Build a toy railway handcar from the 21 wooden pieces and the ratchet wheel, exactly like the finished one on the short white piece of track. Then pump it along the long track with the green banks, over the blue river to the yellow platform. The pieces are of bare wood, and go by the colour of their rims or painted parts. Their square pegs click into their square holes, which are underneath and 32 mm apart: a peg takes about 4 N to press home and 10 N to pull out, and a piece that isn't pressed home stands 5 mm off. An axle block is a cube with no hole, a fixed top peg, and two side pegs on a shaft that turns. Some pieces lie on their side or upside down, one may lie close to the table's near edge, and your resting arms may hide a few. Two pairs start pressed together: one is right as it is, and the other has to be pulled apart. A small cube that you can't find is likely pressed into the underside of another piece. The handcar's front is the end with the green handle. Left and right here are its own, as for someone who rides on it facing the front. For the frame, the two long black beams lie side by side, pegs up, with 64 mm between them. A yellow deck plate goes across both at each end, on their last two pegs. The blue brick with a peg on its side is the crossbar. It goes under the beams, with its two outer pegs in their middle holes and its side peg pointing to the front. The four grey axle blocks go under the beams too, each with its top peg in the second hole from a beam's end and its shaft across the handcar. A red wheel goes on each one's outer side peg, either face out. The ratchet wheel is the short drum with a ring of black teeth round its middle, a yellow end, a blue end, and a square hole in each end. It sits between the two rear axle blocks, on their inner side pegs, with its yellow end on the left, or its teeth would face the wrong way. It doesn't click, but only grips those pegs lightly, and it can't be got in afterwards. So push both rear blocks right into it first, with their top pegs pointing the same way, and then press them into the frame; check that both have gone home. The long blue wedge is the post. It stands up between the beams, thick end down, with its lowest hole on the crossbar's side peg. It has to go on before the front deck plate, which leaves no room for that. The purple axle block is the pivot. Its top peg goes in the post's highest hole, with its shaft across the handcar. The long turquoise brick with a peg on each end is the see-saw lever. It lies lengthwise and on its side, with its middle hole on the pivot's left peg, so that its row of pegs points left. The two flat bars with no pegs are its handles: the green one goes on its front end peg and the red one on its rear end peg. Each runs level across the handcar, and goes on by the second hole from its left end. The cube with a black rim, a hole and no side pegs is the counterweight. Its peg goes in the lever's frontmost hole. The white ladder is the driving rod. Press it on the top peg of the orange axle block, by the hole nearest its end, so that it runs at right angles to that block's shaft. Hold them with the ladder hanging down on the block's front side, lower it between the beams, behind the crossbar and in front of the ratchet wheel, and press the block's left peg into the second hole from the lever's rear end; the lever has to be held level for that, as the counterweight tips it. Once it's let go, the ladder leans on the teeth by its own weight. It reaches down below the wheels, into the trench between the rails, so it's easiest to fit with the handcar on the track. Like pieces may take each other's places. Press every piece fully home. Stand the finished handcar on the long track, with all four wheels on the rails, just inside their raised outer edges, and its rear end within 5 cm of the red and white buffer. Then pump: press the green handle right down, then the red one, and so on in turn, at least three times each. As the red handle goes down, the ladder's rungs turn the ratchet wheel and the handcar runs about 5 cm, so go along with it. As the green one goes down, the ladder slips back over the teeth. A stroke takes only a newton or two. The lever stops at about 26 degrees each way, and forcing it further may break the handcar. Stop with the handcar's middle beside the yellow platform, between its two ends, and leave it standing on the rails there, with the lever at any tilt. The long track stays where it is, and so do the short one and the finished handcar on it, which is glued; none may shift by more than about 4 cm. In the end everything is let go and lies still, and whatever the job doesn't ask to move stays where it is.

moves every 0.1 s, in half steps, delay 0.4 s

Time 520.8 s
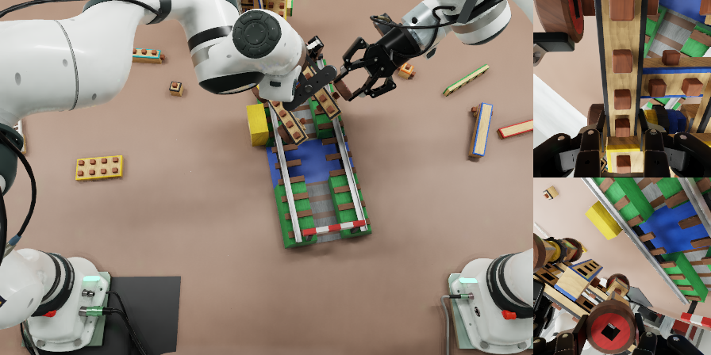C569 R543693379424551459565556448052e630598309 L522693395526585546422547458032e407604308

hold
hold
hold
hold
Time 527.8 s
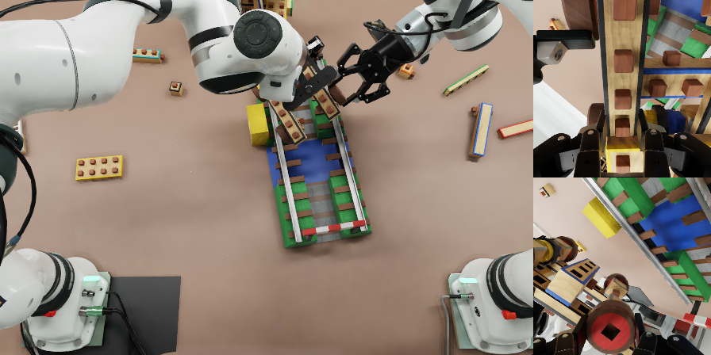C569 R540695376424550459565555447052e629598309 L523693395526585546422547459032e407604308

R504502504 L498506498
R502502504 L498506498
R502502504 L496506498
R502502504 L496506498
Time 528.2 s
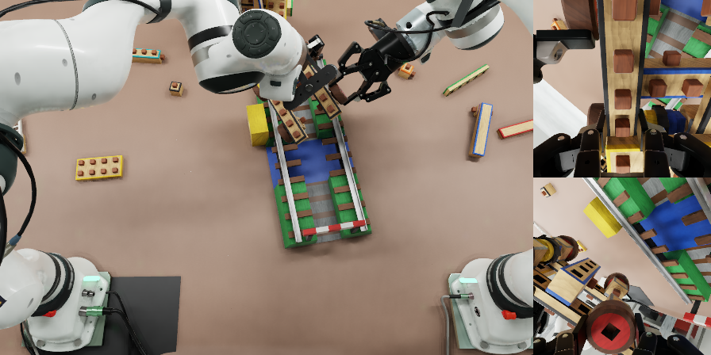C569 R541695377424550459565555447052e629598309 L523692395527584546422547459032e407604308

R502502504 L496506498
L496504498
L496504498
L496502498
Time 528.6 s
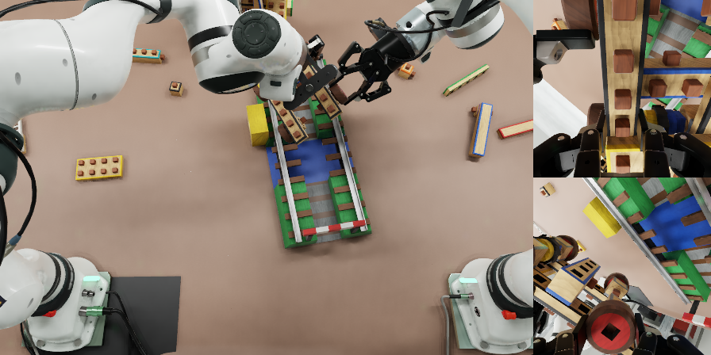C569 R541695377424550458565555448052e629598309 L523692395527584546422548459032e407604308

L498502498
L498502498
R502498502502502500518 L498502498
R502498502502502500518 L498502498
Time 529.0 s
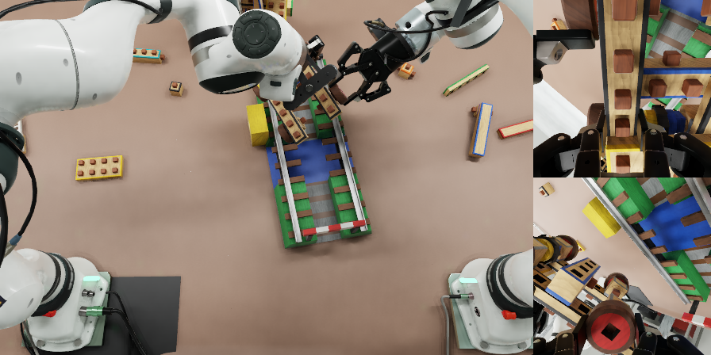C569 R541695377424550458565555448052e629599309 L523693395527585546422547458032e407604309

R502498502502502500518 L498502498
R502498502500502500511
hold
R498502494 L498496500
R498502492 L498494502
